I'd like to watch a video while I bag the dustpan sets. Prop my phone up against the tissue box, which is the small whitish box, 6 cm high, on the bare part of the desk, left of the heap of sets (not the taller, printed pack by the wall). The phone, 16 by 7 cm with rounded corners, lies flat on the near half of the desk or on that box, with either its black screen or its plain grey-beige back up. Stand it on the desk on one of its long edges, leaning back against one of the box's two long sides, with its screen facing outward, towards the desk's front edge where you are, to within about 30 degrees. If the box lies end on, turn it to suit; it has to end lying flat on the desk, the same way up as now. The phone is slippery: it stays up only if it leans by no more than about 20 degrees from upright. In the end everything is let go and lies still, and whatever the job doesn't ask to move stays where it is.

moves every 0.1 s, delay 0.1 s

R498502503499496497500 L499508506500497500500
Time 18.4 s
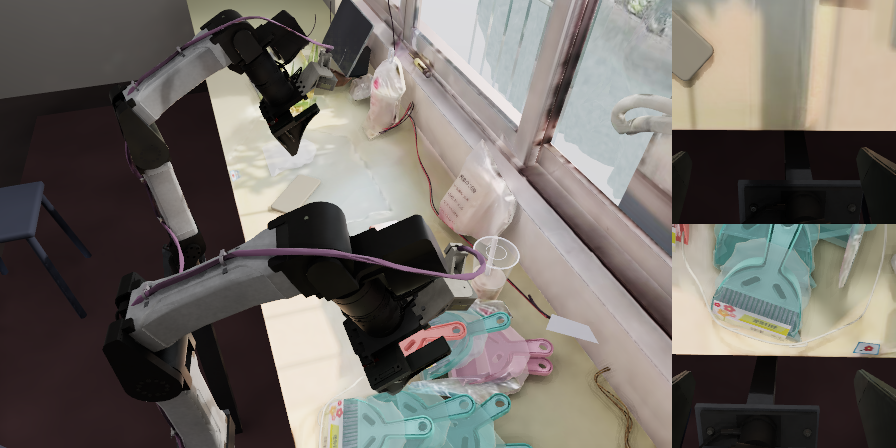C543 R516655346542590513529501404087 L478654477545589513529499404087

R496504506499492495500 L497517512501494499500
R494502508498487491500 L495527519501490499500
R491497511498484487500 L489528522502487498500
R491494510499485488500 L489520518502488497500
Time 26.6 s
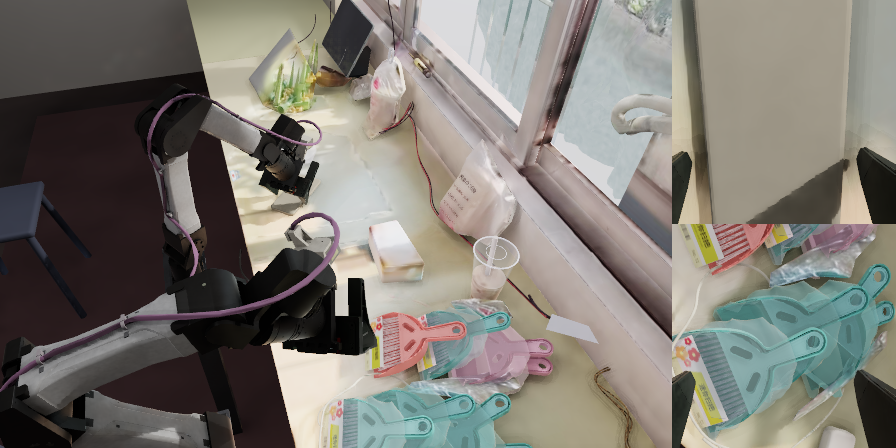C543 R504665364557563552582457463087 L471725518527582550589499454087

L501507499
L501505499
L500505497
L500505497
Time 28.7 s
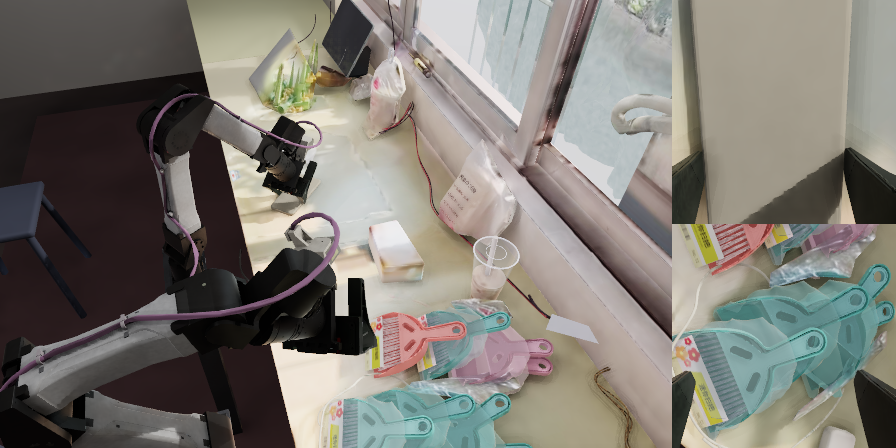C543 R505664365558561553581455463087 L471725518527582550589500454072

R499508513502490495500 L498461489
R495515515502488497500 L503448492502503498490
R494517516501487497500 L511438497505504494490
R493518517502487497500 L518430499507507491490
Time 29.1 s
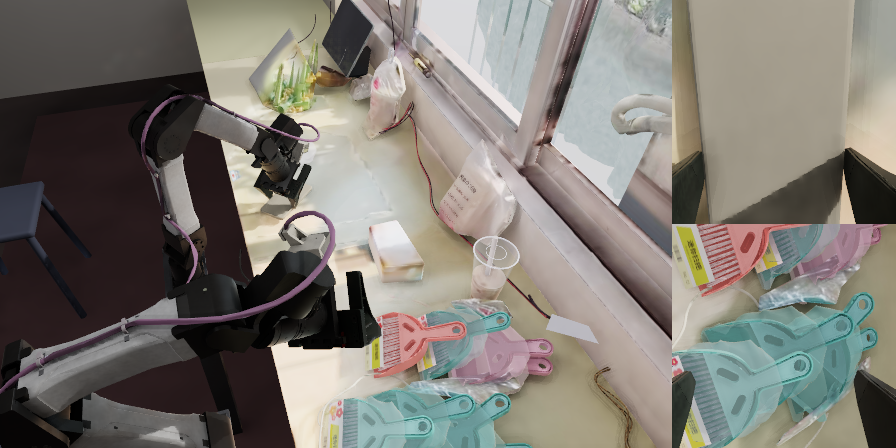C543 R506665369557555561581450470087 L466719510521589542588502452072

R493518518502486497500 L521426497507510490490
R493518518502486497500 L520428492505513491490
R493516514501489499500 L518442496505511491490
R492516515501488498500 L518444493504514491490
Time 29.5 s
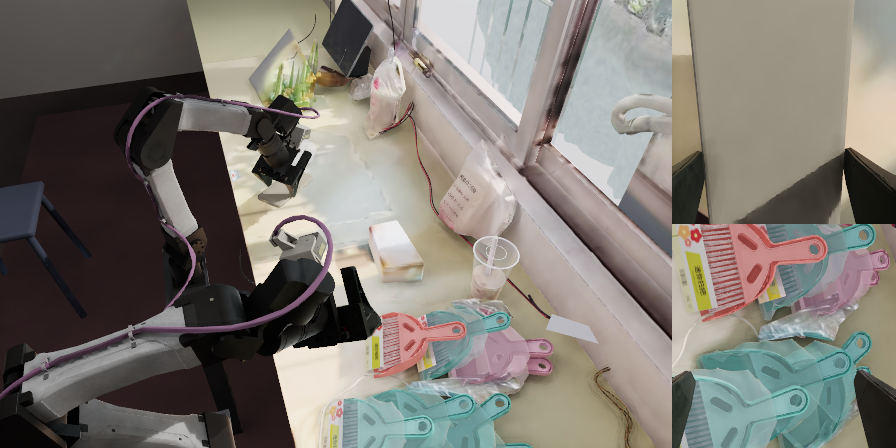C543 R505667373553551568581446477087 L468707507525589539584499446072

R493516518502486496500 L517444485502518492490
R493517517502486497500 L517445485503518492490
R492519518502485497500 L521442483504521490490
R492519521503483495500 L519442478502522490490
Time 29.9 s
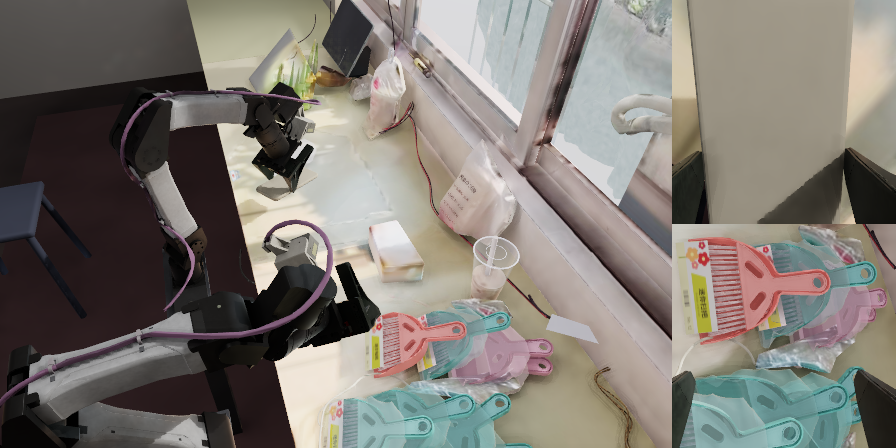C543 R506668378548545575579441485087 L469699501529591529576496435072

R491520518502485497500 L517449481502519491490
R490521519502484498500 L518449478502521490490
R491521521502483496500 L518449472501522490490
R491520517501486498500 L516454476501519490490
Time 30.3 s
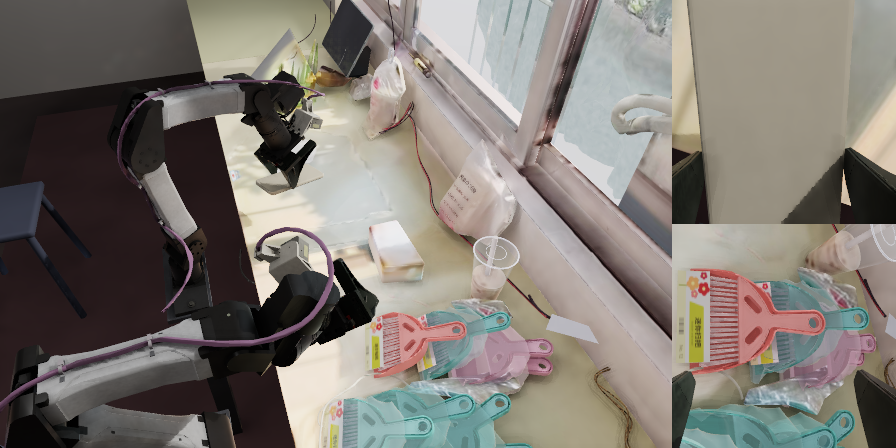C543 R505669385539537584574433495087 L472690492534593515560491421072

R491523518501485498500 L518455474501520489490
R492522520502483496500 L516456468499522490490
R491522516502486498500 L515460473500519490490
R489523518502484498494 L516463470499520490490
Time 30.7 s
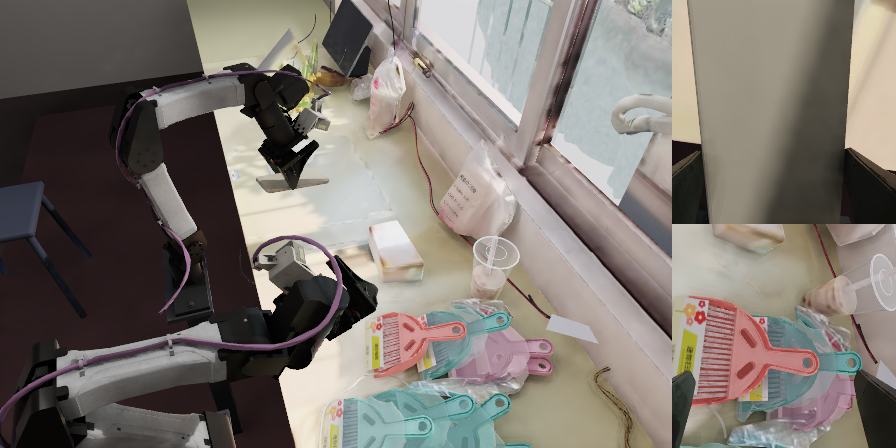C543 R505672390529533590570428503086 L475683483538593504545486412072

R490521520502483496494 L515465465498522491490
R490521516501486499500 L514469471498519491490
R489523517501485498494 L516471469497520490490
R489521520503483496494 L515474464496522492490
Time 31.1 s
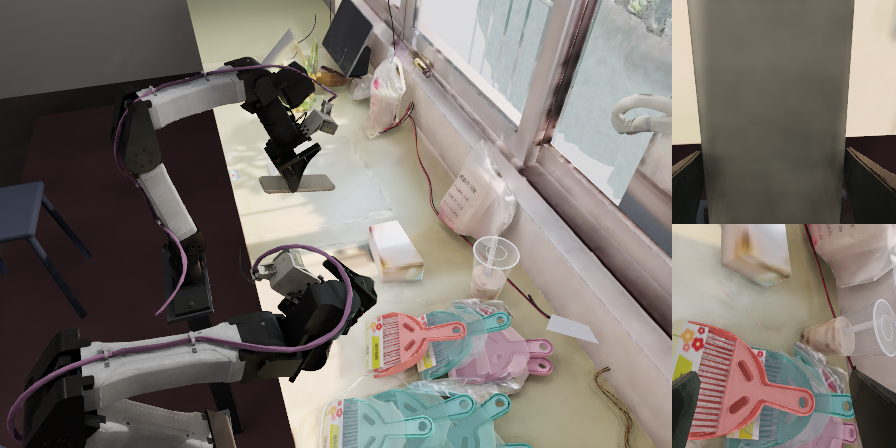C543 R505674396519528594563423510078 L477679474538592492528481406072

R488525523503480495492 L516477455494526493490
R487527523502479495495 L517479453493527492490
R486525523503478494491 L516483454492527492490
R486523523503478493494 L515486454491527492490
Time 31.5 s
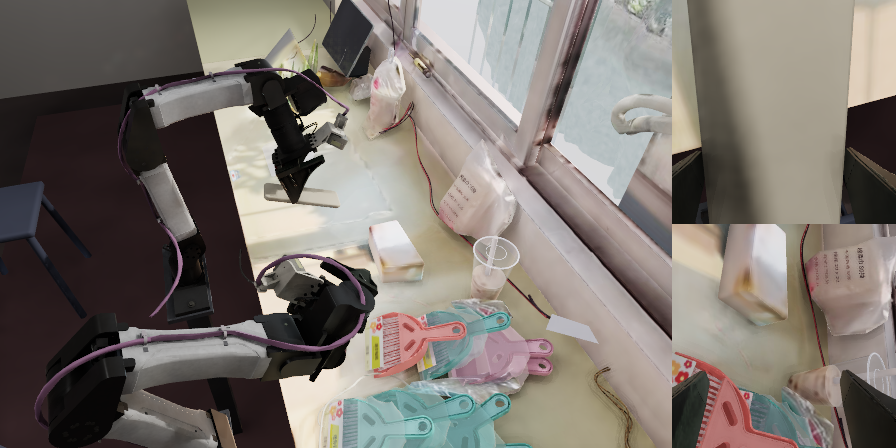C543 R505679403504524597554418518069 L480679462534591478506474404072

R486520522504479493491 L514490456491526492490
R488515520504480492494 L513492458491526492490
R490507514504486494500 L509489470493519492490
R492502513504487493494 L508492474493516492490
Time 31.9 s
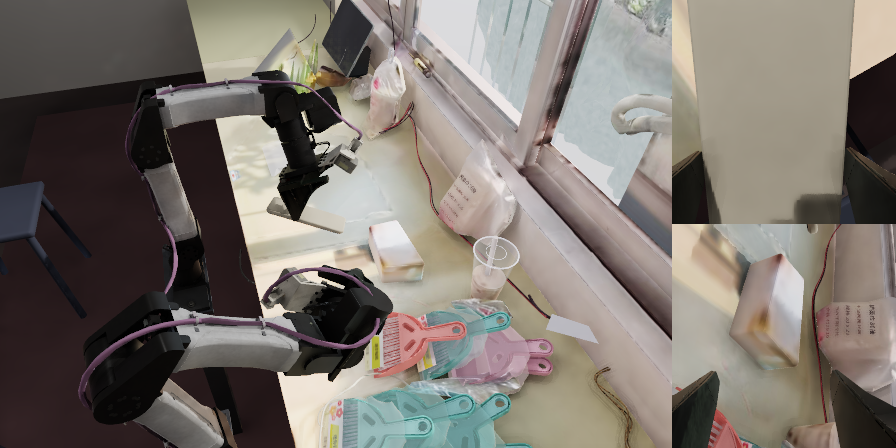C543 R503685409488522597545414525061 L483682450527589463483467407072

R493502512504488494494 L507494476493514492490
R494504511503489495500 L506497474493515493490
R493505508502491497495 L504500477494512495490
R493503507502493498495 L503499480495509495490
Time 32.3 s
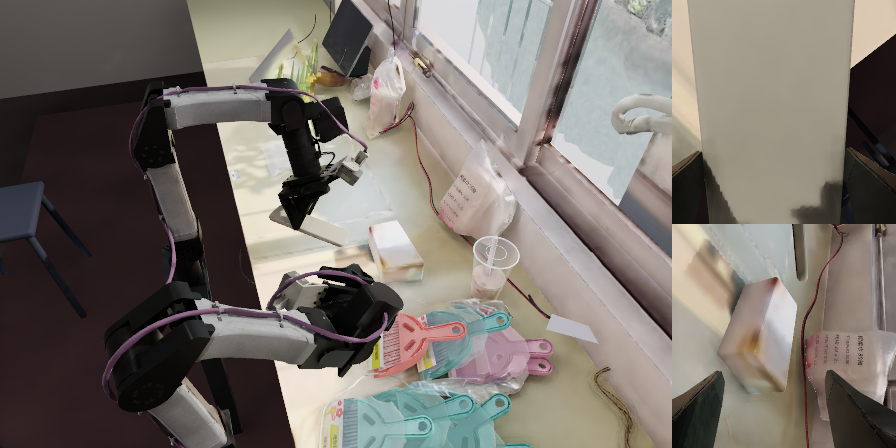C543 R503685412480520596538411527053 L484684445523587457472464411072

R494503506502494498500 L503497483495506495490
R494504505501495500500 L503496485495505495490
R495504504501495500500 L503496485496504495490
R494504504501496500500 L503496485496504495490
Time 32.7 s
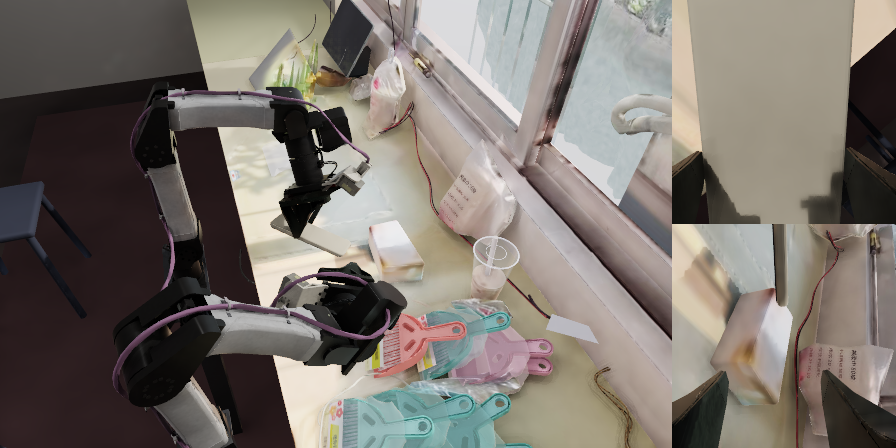C543 R503685413476519595533410526051 L485687443522587455468463413072

R494504504501496500500 L502496485496504496490
R494504503500496501500 L501493487496503496490
R495504503500497502500 L501491489496502496490
R496503502 L502490491496502496490
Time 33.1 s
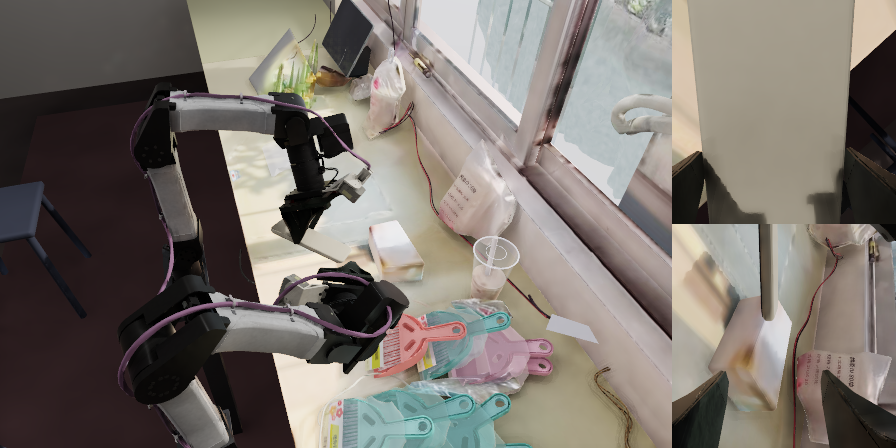C543 R503686414475519595532409527051 L485688441521587455467463413072

R495503502 L502489491496502496490
R496503501 L502489491496502496490
R496503501 L502489491496502496490
R496503501 L502488491496501495490
R496503501 L502488491496501495490
R496503501 L502489492496501496490
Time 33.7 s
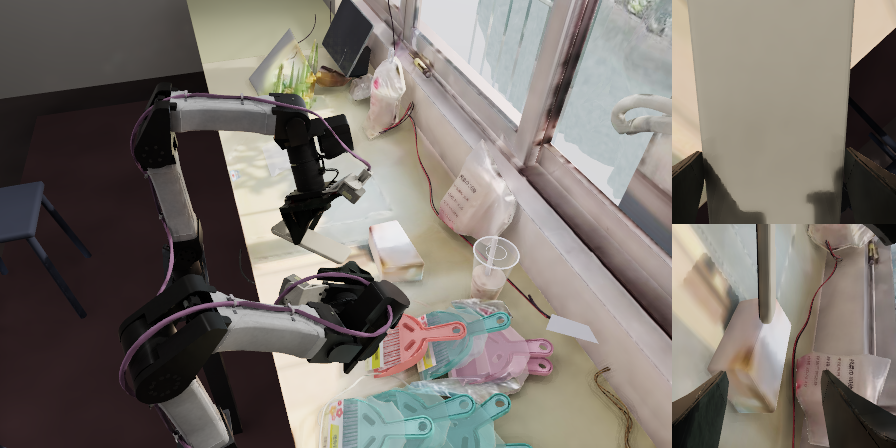C543 R502686414474519595532409527051 L485688441521586454466462414072

R496503501 L501489493497501496490
R496503501 L501489494497501496490
R497502501 L501490494497501496490
R498502500 L501490494498501496490
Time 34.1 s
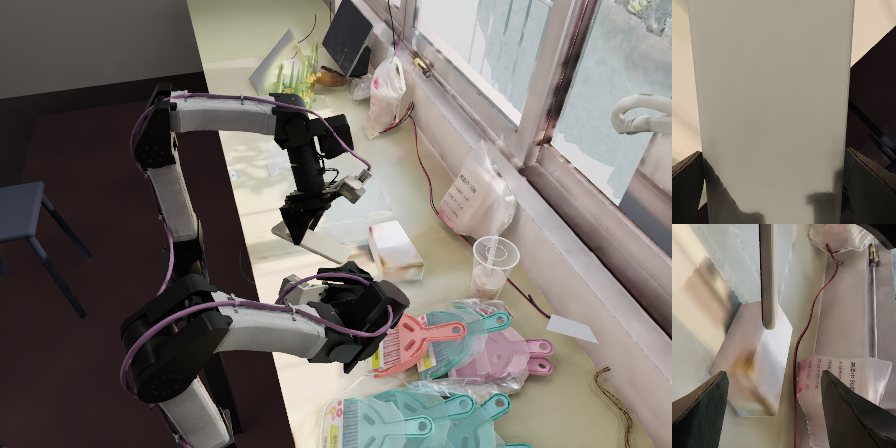C543 R502686414473518595532409527051 L485688440521586453466461414072

R498502500 L501490495498501496490
R499502500 L501490495498501496490
R499502500 L501490495498501496490
R499502500 L501490495498501496490
R499502500 L501490495498501496490
R499502500 L501490495498501496490
R499502500 L501491496499501496490
R499501500 L501492498499500497490
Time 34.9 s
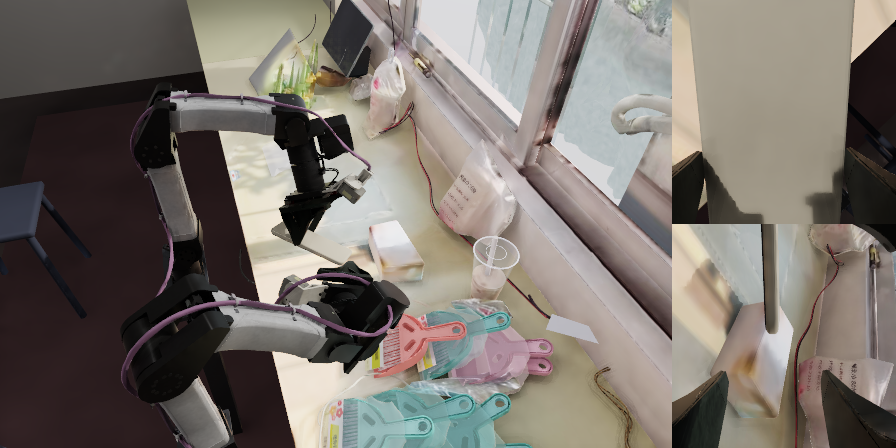C543 R502686414473518595533409527051 L485687439522585451465460415072

L501492499500500497490
R499502500 L501493499
L501493500
L501493500
L501493500
L501493500
L501493500
L501493500
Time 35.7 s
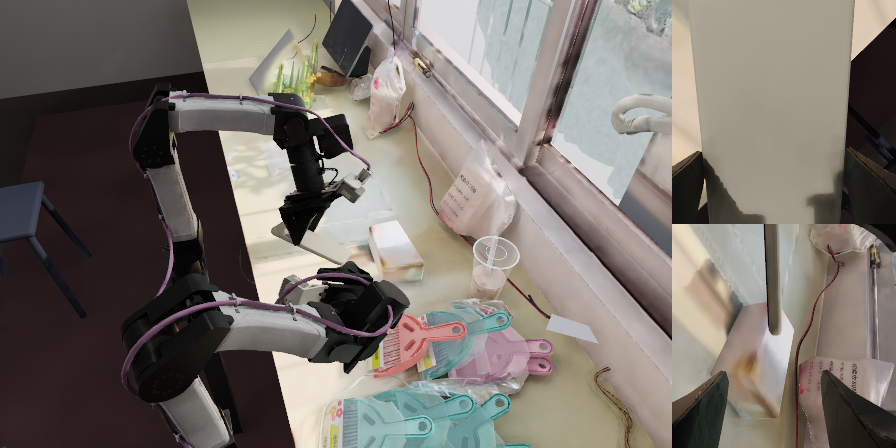C543 R502686414473518595533409527051 L485687439522584451465460415072

L501495500
L502497500
L502497500
L502497500
L502497500
L502497500
L502497500
L502497500
L502498500
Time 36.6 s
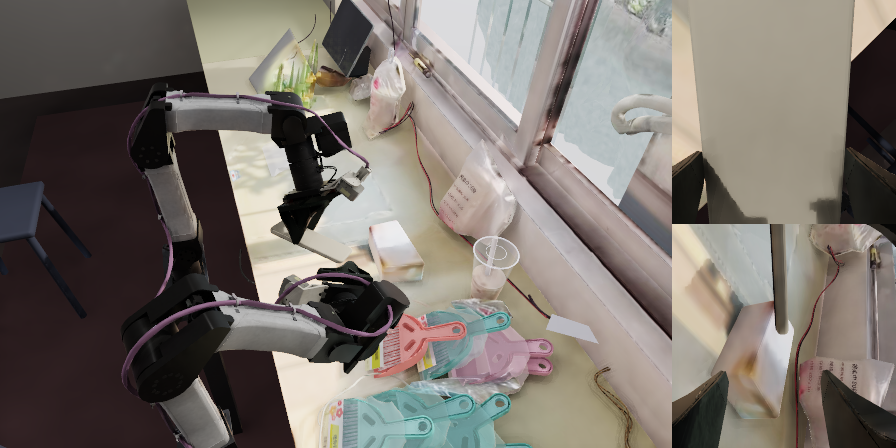C543 R502686414473518595533409527051 L485686439523584451464461415072

hold
hold
hold
R497501506499500499500
R495501511498499498500
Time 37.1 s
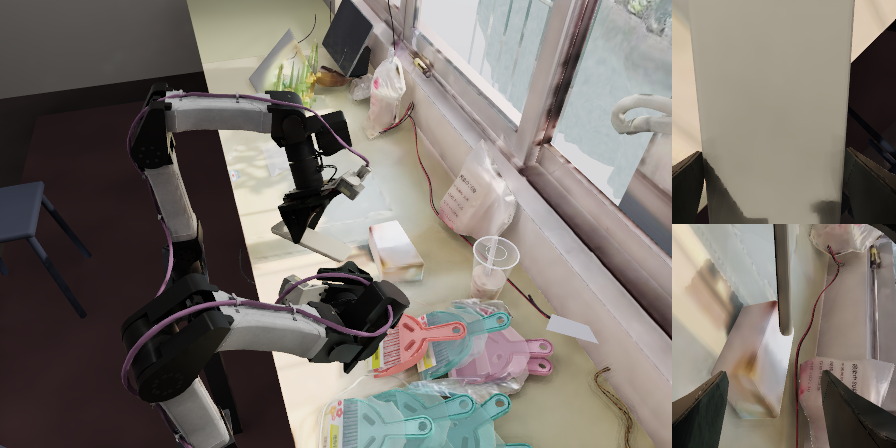C543 R501686415472518594532409527051 L485686439524584451464461415072

R493502517497500498495
R497503518496501497495
R500504514496503498500
R504504512496504498495
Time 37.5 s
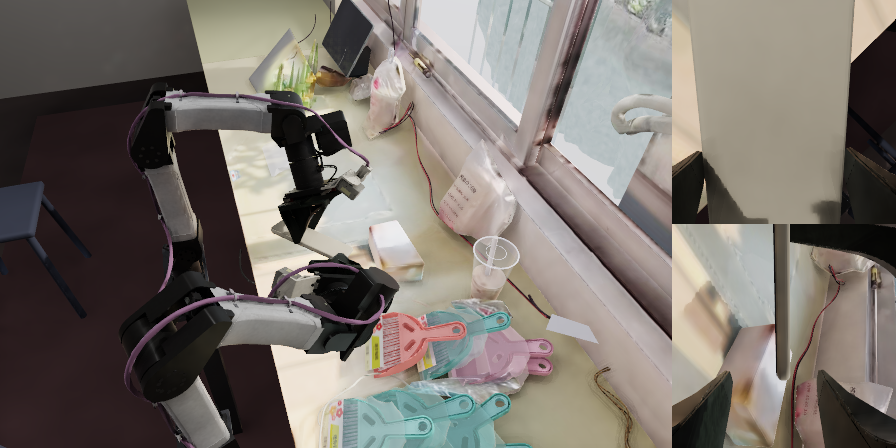C543 R497686420468520593530409530046 L486686439524584451464461415072

R505501512497504498495
R504501511497504498500
R505500510498504498500
R507499509499504498492
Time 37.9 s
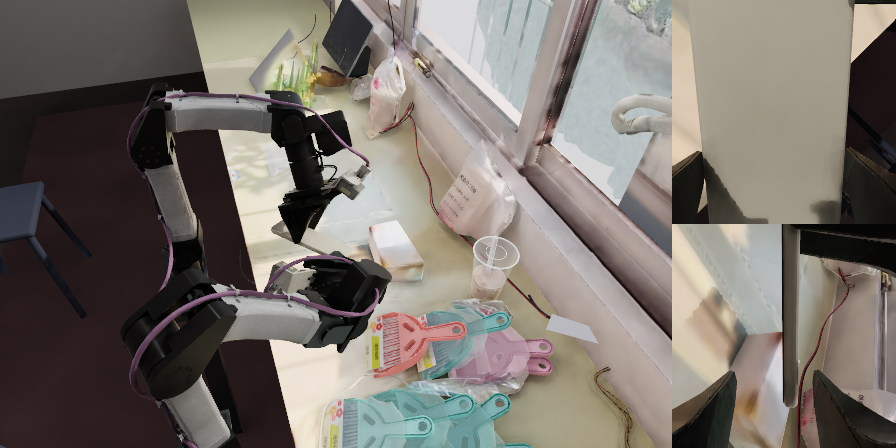C543 R496687424469522592529410531040 L486686439524584451464461415072

R506500509499503498492
R505501509499503499495
R506499508499503498500
R507498505499504498466
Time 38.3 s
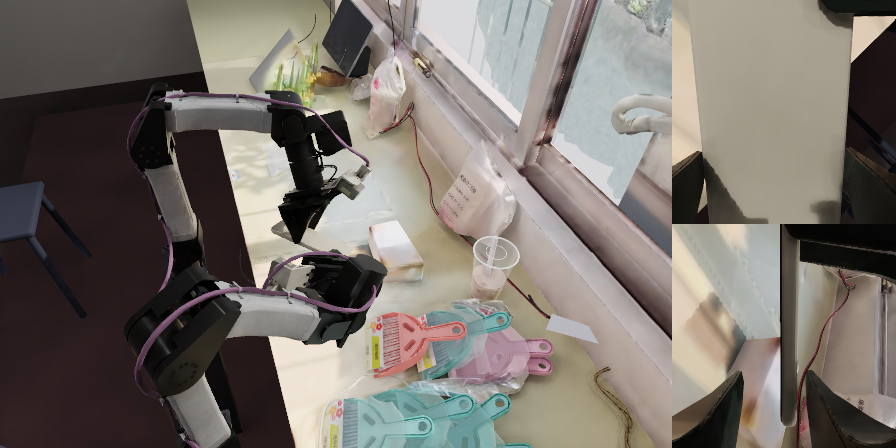C543 R495688426469522592529410532024 L486686439524584451464461415072

R508498503499504498466
R507499502499504499485
R506502501498504499491
R506502500498504499491
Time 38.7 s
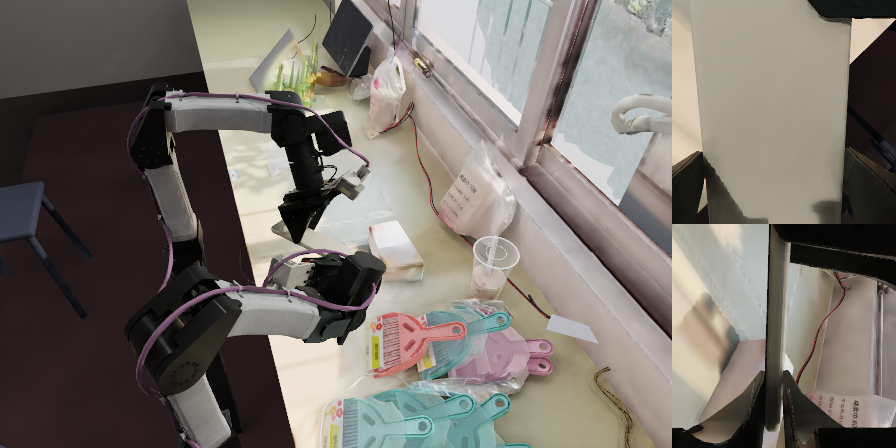C543 R495687427469522593529409531009 L486686439524584452464461415072

R506502501498503499491
R506502501498503499491
R506502501498503499491
R506501501498503499491
R506502501498503499491
R506501501499503498491
R506501501499503498491
R506502501498503499491
R506502501498503499491
R506501501498503499491
R506501501498503498491
R506501501499503498491
R507500501499503498491
R506502501498503498491
R506502501498503498491 L500500500499500500516
R506501501499503498491 L500500500499500500516
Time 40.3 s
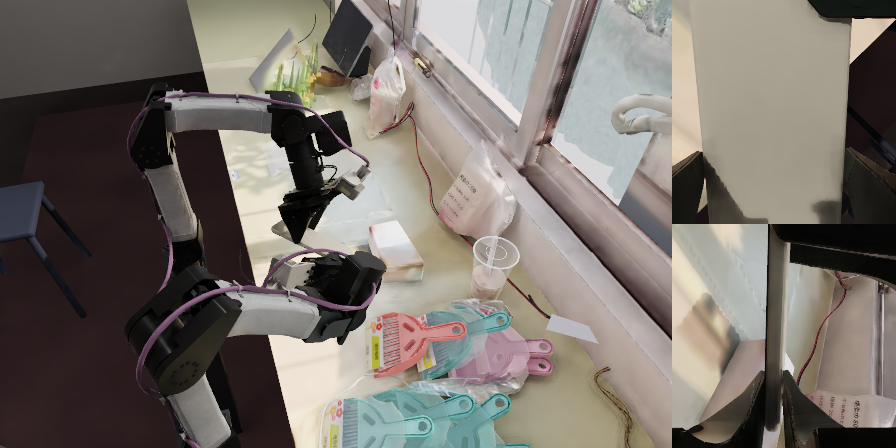C543 R496688427469523592530410532008 L486685439524584451464461416079

R507501501499503498491 L500500499500500500514
R505495501501502497492 L499502502
R502492501502501497492 L498504504503500501500
R501492501502500498492 L498504505503499501500
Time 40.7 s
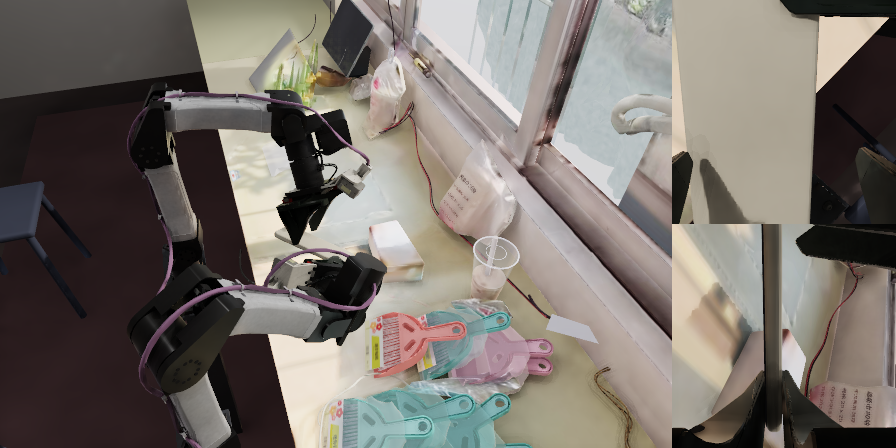C543 R497690427472525593531411534008 L486684438524582448463459417086

R500492501503500498492 L495494513503499502500
R500491500503499498492 L492484521504499502500
R500492500502499498492 L494482534505495500500
R500493500502499498492 L499488543507491499500
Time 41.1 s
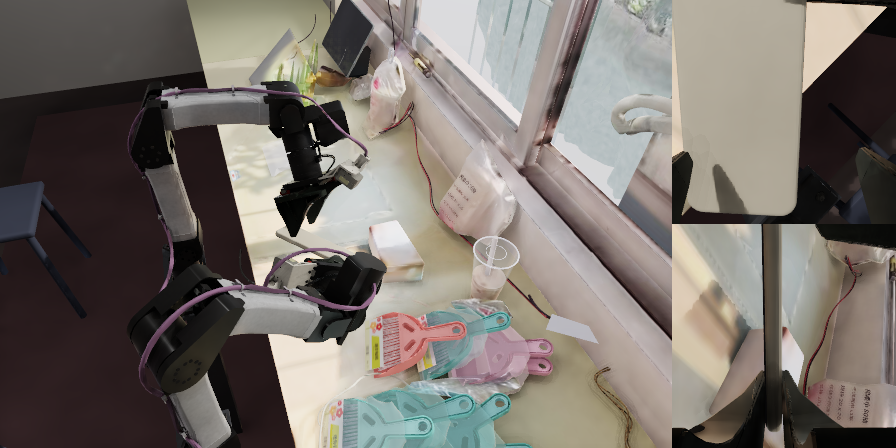C543 R497690427472525593531411534008 L486677443529582450466460415086

R500492500503499497492 L498498535506493501500
R503493502500502500492 L500506534507490501500
R505496503497504503492 L502513537508486502500
R508498506493507508492 L503515541509483502500
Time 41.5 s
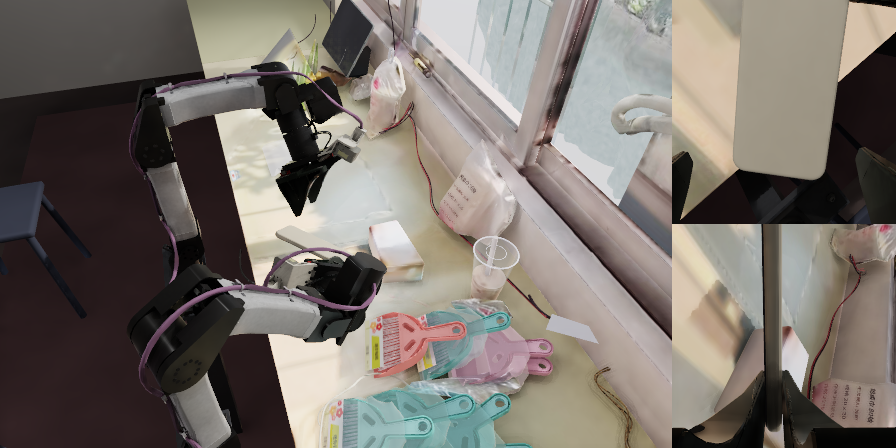C543 R497692427473528592536414537008 L489674453539581456473464411086

R513496508491510510492 L499517539509482504500
R517493511490512511492 L495517534508483506500
R518492512490513511492 L492516531507484506500
R518493512490514512492 L491515523506488507500
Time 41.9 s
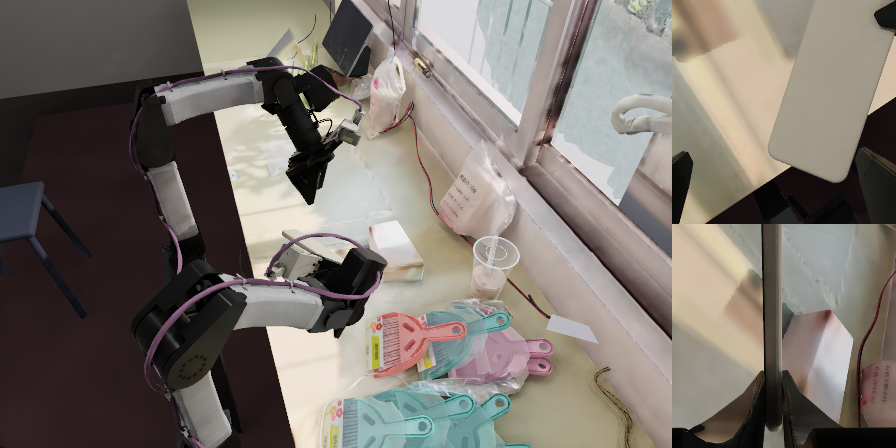C543 R499695429478538590553427544008 L492675461548581466485469406086

R518494511489514513492 L489515515505491508500
R518494511489514513492 L489516510504494508500
R519493512489514513492 L489515510504495507500
R519492512490514512492 L490515509504496507500
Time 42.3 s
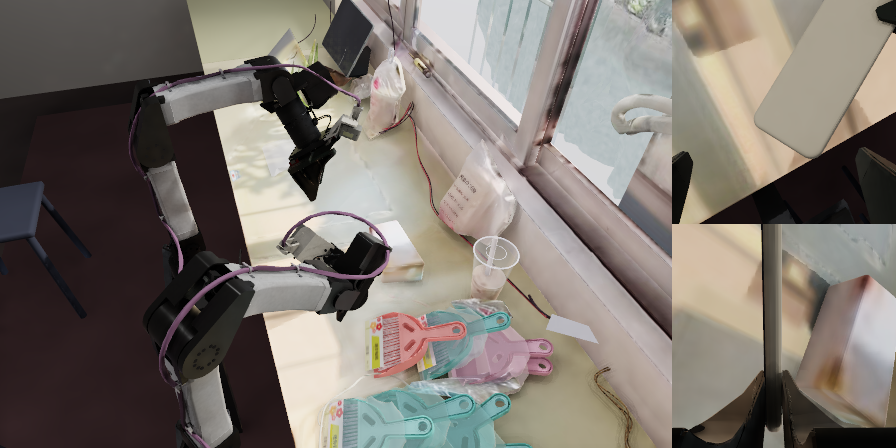C543 R503699431482550585570447547008 L491675462548581467488469406086

R519492513490515512492 L490515509504496507500
R518492513490515512492 L490516509504496507500
R518493513490514513492 L490515509504497507500
R518493512490514513492 L490515509504497507500
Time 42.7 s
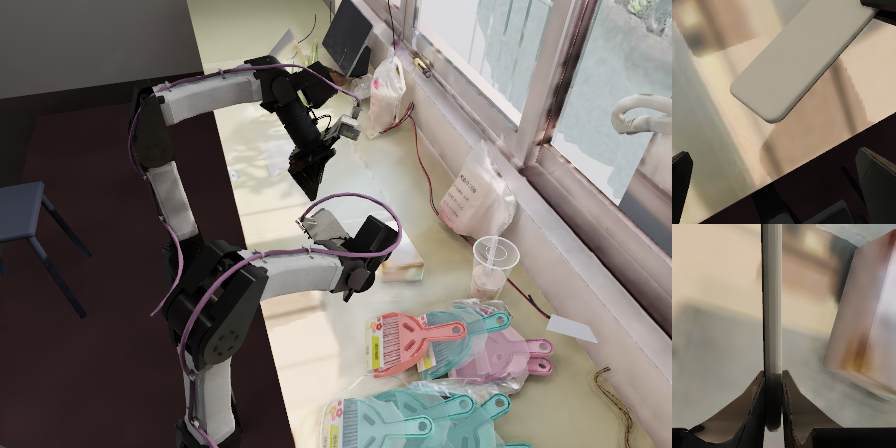C543 R506702433484560578583465544008 L491675462548581467489469406086

R519494512490514512492 L489516509504497507500
R519494513490514512492 L490516509504497507500
R519494514491514512492 L490516509504497507500
R519495513491514512492 L489515509504497507500
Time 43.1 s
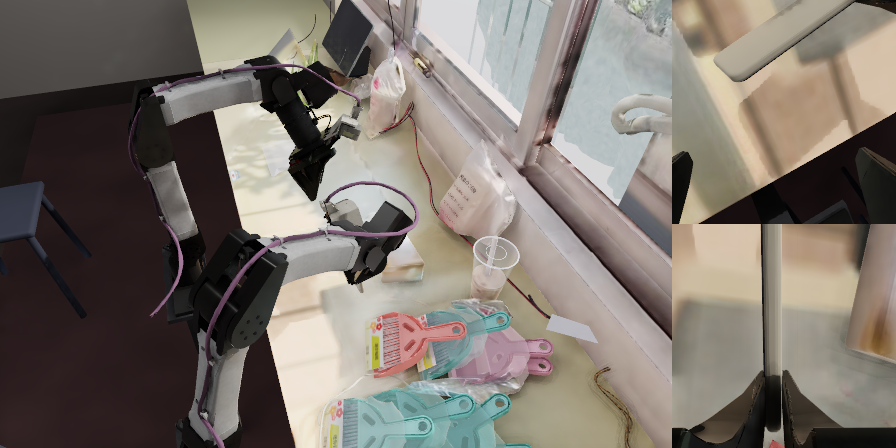C543 R510706434483570569593487535008 L491675462548581467489469406086

R517494512492513511492 L489516509504497507500
R514492511496510507492 L490516509504497507500
R513491510498508505492 L489516509504497507500
R512490509498506504492 L489516509504497507500
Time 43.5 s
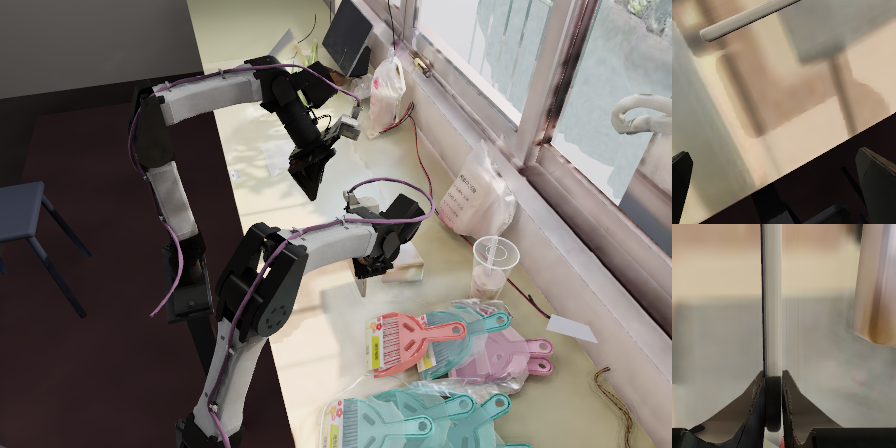C543 R513708436482576563597503525008 L491675462548581467489469406086

R512491509498506504492 L489516509504497507500
R511491508500505502492 L489516509504497507500
R511491508500505503492 L489516509504497507500
R511491507499505503492 L492512509504497506500
